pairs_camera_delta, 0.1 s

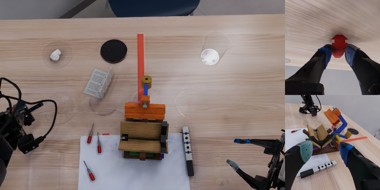R 194 120 624, -91 -38 19, 41 -90 15, 40. L -355 55 831, -27 -11 96, -85 50 -18, 19. Camera 814, 0 -33 -94

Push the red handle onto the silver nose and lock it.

R: position x=+0 y=+0 z=+0 rotation rx=+0.0 ry=-0.1 rz=+0.0 grip=-1 | L: position x=+1 y=-3 z=-10 grip=-12
